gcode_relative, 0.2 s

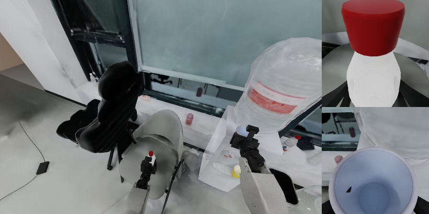R 537 -381 895, 83 -37 -41, -41 -91 0, 61. L 550 130 577, 91 -19 -37, -20 -98 1, 58. Base. Camera 160 61 1477, 73 0 -69, -1 -100 0

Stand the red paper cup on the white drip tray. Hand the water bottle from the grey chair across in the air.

T1 G91 G1 X-28.1 Y15.2 Z-7.7 A0.6 B0.8 C0.3 S60.2
T2 G91 G1 X0.7 Y-3.4 Z29.0 A-0.1 B-0.1 C0.0 S47.1
